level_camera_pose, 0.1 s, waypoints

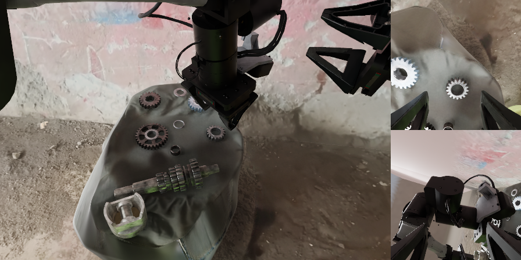R 177 199 346, -89 -5 45, 11 95 31, 69. L 50 358 359, 12 99 11, 66 0 -75, 62. Camera 408, 2 75 66, 100 -2 0
R544550337411495545511595531069 L513590340512599511566500425062

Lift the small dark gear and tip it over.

R544550336411495545510595531068 L512598338508599508565501424061
